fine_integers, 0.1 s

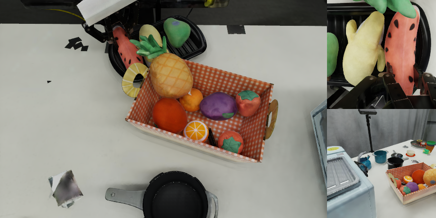R 360 7 63, 8 19 -98, 49 -86 -12, 33. Camera 797 104 555, -45 0 -89, 1 100 0
35964,654,6330,-28762,-7519,-1927,3300

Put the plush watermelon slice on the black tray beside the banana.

36674,697,5000,-28752,-7451,-1878,0
